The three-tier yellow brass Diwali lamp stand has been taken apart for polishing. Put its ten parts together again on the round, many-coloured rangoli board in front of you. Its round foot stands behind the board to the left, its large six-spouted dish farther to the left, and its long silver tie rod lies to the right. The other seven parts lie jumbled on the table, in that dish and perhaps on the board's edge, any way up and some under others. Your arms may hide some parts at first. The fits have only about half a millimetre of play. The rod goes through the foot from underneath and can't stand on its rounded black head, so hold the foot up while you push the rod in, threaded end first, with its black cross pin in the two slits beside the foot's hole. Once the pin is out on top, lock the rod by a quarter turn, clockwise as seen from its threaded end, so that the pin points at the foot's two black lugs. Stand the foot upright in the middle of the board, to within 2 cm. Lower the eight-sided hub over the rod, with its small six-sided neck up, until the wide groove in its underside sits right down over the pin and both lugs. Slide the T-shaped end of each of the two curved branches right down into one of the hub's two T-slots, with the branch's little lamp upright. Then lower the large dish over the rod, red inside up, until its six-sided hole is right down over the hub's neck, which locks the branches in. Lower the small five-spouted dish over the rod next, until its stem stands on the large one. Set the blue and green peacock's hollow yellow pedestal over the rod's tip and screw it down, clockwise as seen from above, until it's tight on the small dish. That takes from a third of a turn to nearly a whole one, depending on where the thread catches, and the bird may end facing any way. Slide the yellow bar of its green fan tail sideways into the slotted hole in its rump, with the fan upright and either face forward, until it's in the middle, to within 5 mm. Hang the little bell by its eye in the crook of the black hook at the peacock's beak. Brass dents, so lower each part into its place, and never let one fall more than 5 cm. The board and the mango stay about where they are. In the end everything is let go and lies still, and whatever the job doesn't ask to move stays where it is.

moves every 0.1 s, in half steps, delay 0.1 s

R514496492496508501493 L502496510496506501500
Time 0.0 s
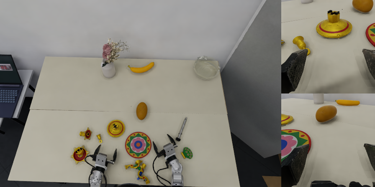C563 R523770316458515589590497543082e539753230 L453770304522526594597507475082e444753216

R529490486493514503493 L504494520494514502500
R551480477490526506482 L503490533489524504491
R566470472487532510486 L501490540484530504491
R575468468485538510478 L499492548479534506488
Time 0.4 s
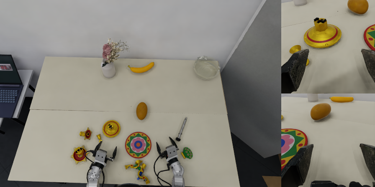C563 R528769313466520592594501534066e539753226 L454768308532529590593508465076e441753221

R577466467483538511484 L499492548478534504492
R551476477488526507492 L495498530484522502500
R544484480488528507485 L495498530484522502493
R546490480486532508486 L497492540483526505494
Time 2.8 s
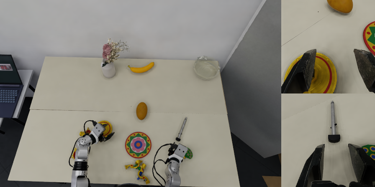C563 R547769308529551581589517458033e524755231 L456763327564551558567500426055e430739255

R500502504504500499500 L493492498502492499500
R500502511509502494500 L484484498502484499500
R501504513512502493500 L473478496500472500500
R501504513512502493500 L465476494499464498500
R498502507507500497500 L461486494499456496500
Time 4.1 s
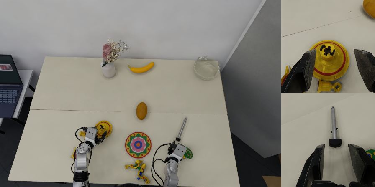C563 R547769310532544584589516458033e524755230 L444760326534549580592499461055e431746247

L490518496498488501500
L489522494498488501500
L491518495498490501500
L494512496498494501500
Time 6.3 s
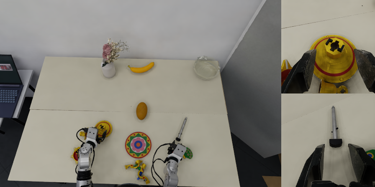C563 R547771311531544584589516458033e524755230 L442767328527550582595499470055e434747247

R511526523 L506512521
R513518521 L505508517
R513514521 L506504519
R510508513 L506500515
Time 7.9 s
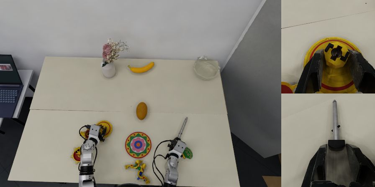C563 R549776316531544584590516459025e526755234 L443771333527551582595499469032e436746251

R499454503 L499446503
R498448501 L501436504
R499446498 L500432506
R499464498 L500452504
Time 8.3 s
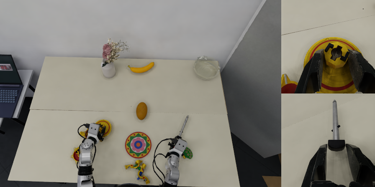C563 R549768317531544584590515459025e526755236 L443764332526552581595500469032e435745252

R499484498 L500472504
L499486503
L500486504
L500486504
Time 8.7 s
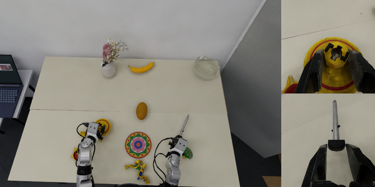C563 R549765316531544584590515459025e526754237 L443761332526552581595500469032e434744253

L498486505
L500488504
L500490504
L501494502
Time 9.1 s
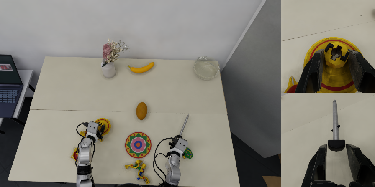C563 R549765317531544584590516459025e526754237 L443760333526551582595500470032e434744253

hold
hold
hold
hold
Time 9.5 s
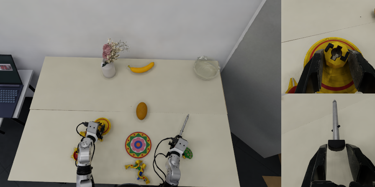C563 R549765317531544584590516459025e526754237 L443759333526550582595500469032e434744253

R491496495503492503490 L506490493500506494490
R483492490505484507490 L511480485500512489490
R472486483509474512490 L521466472501522480490
R463482478510466515490 L526460464499528475490
R459478473512462519490 L531454458498532468490
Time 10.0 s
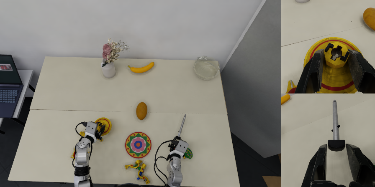C563 R546763314520542588593521469025e528755233 L445754331537546580592494461032e432743252

R455476473514458520490 L534450456499534466490
R454476471514458520490 L535450454499534466490
R454476471514458520490 L534448454497534467490
R456474470513458521490 L534448454497534467490
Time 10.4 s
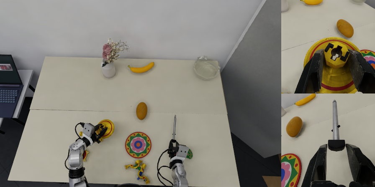C563 R539760310497537593594531491025e532755228 L450745325558537573581481445032e429741251

R458476469513460521490 L534448454497536465490
R457476468513460521490 L534444454499536464490
R459476467513460523490 L531444453497536465490
R461474468515460522490 L531444453497536465490
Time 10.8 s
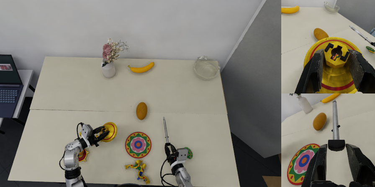C563 R530755304466526590588543520025e537754223 L457734317579522557561467428032e426739252

R463480467513460523490 L529444454496536463490
R463480467513460521490 L529444454496536463490
R463480467511460522490 L529444454496536463490
R463480465511460522490 L529442454497536465490
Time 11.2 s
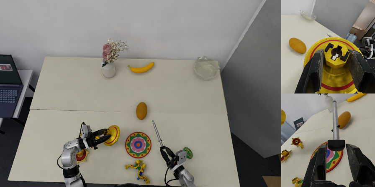C563 R523750298442513580574549545025e541752220 L462723310592505539537459417032e426737254

R464480465511462522490 L529442454496536463490
R464480465511462522490 L527446455494536464490
R465480466511462522490 L526448457495536465490
R467480466511460522490 L520458464495530472490
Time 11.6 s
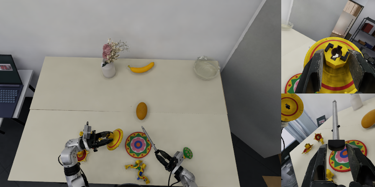C563 R516746292423500564554553565025e544751220 L468712303597487520512456411032e428736256

R467478466513460521490 L516468470493524477490
R467480466513460521490 L508484482492514486490
R465480466511462522490 L503494490494510490490e494498496
R468482468510462520490 L501500497493506494490e491498493
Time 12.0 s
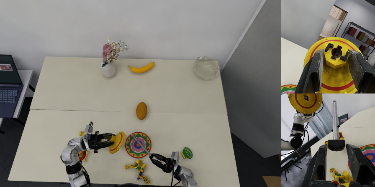C563 R509742286410485542529552581025e546750223 L470707298597477509498456410032e429736258

R470482469510464520490 L501504497493504494490
R473482481508472514490 L502506499492504497490
R475482491504482509490 L499506498492502497490
R478484498503488507490 L499504498495502498490
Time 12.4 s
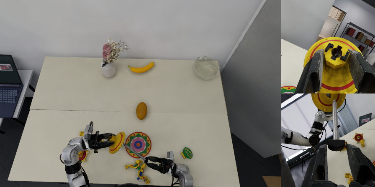C563 R503738281406474521507548588025e546750227 L470707298597476508496455411032e428735258

R487488499500494506490
R490488502
R491490506
R490488506
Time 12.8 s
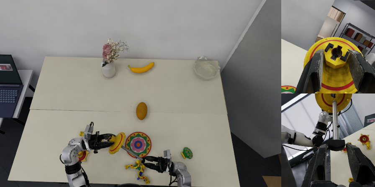C563 R499736281405473517502547588025e545751230 L470707298597475507495454411032e428736258

R491488506e503498507
R491486506499498503490e504498509
R491486506
R495490504
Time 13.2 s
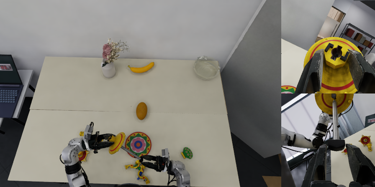C563 R497734282405473516502547588025e545751231 L470707298596475508495454411032e428736258

R501496502
R503496501
R503496503
R503496503
R503498503
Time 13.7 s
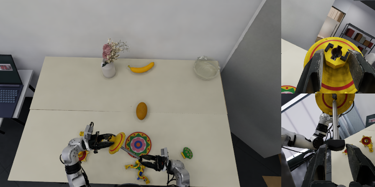C563 R497734282405473515501547588025e545751232 L470707298596475508495454411032e428736258

R503498503
R503500503
hold
hold
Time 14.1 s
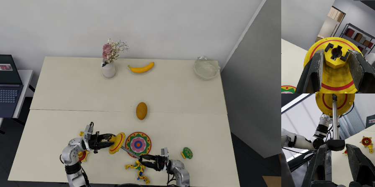C563 R497733282405472516501547588025e545751232 L470707298596475508495454411032e428736258

hold
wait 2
R496496501501500502490
R493494503
R489490504
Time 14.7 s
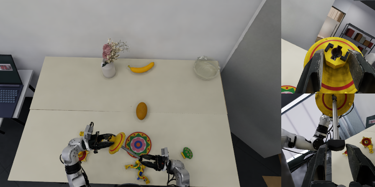C563 R497733282406471516501547588025e545751232 L470707298596475508495454411032e428736258

R487490505501498502490
R484488504
R484490504
R486494503
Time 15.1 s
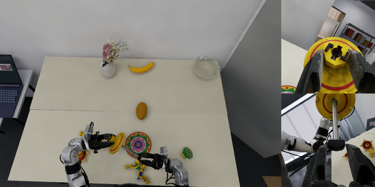C563 R495731284406470516500546589025e544751234 L470707298596475508495454411032e428736258

R486492501
R487492501
R487492501
R491494499
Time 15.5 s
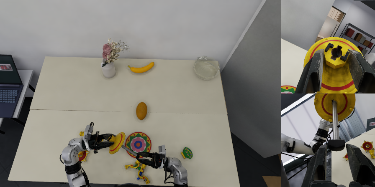C563 R493730285406470516500547588025e543751235 L470707298597475508495454411032e428736258

R493496498
R495498498
R495498498
R495498498
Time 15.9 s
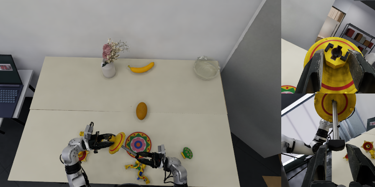C563 R493730285406470516500547588025e543751236 L470707298597475508495454411032e428736258

R495498498
R497498499
hold
hold
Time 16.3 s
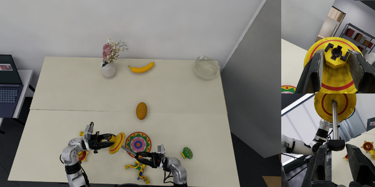C563 R492730285406470516500547588025e542751236 L470707298596475508495454411032e428736258

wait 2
R496498500
R494496502
R493494503500502500490
R493492503
R494494502
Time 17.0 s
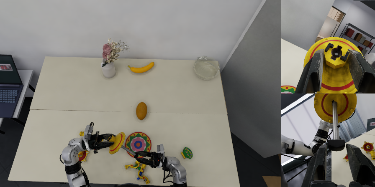C563 R492729285406470516500547589025e542751236 L470707298596475508495454411032e428736258

hold
hold
hold
R493494505
R486486508
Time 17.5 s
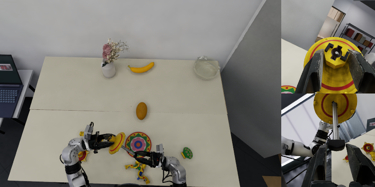C563 R491728285406470516500547588025e541751237 L470707298596475508495454411032e428736258

R477480511
R471476514
R464470517
R460466518
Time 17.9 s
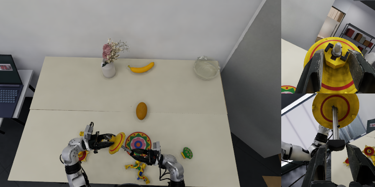C563 R487724288406470516501546589025e539751241 L470707298596475508495454411032e428736258

R460466518
R460468518
R469476514
R477484511
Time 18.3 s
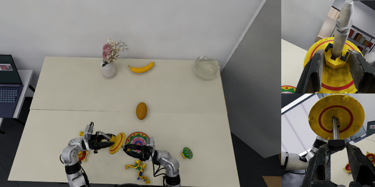C563 R480718291406471516501546589025e534750247 L470707298596475507495454411032e428736258

R483488507
R483490507
R487492505
R487492505
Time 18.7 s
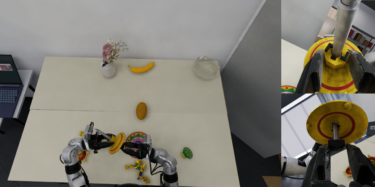C563 R477716293406471517501546589025e532749250 L470707298596475507495454411032e428736258

R489494504
R487492505
R489494504
R491494504 L504504499
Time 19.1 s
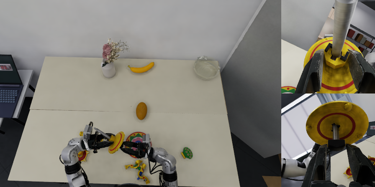C563 R476715293406471517501547588025e531749251 L470707299596474509496455411032e428736258

R493494503 L506504498
R492494501 L505504496
R494494500 L505504496
R494494500 L505504496
R494494500 L505504496
R494494500 L505504496
R494494500 L505504496
R494494500 L505504496
R494494500 L505504496
R494494500 L505504496
R494494500 L505504496
R498498501501496504490 L505504496
R503502501500494504490 L505504496
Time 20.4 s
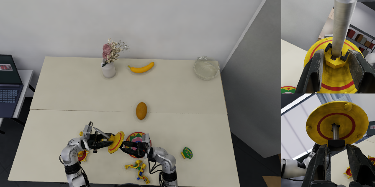C563 R476715293406471517501547588025e531749252 L469707299596474509496455411032e428736258

R503504501500494504490 L505504496
L504502499
R499500503498498501490
R497500503496498501490
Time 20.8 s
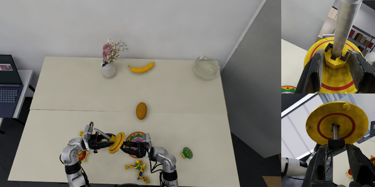C563 R476716293406470514498548588025e532749252 L470707298596475508495454411032e428736258

R497498503
R496496501496496501490
R496496501496496501490
R496496501497496503490
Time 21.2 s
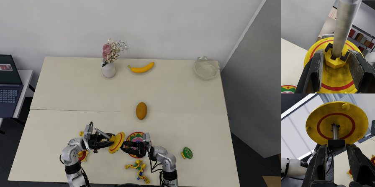C563 R476716293406469513496549587025e532748252 L470707299596475509496454411032e428736258

R494496502
R494494502498498501490
R493492503
R492492501502500499490
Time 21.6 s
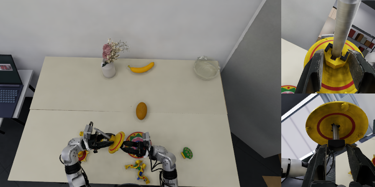C563 R476716294406469512495551586025e532748253 L470707299596475509496454411032e428736258

R493490503 L503500497
R491490504504502500490 L503500497
R491490504504504500490 L503500497
R491490504506504500490 L505502496
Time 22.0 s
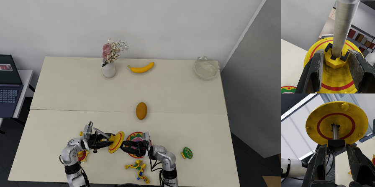C563 R476715294406470512495550586025e531748253 L469707299596474509497455411032e428736258

R489488504506506500490 L505502496
R489488504508506499490 L507502495
R490490502506504500490 L507504495
R490490502 L507504495496506501490
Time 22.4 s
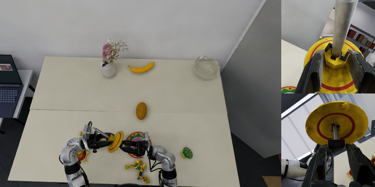C563 R475715294406470514497549587025e531748253 L469706299596474510497455411032e428735257

R492490501 L508504493496506501490
R492490501 L508504493496506501490
R494490500 L508504493
R492490501 L508504493
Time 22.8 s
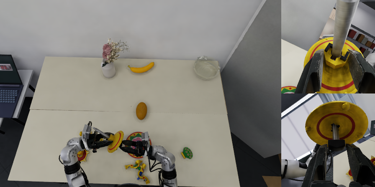C563 R475715294406470514497549587025e531748253 L469706299596474510497455411032e428735258

R492490501 L508504493
R494490500 L508504493
R494490500 L508504493
R492490501 L508504493
R492490501 L508504493
R494490500 L508504493
R494490500 L508504493
R496494501 L508504493
R500500500503500501490 L508504493
R502502499 L508504493
R504504500 L509504494
R503502501502502499490 L507502495
R499498503504504499490 L505500496
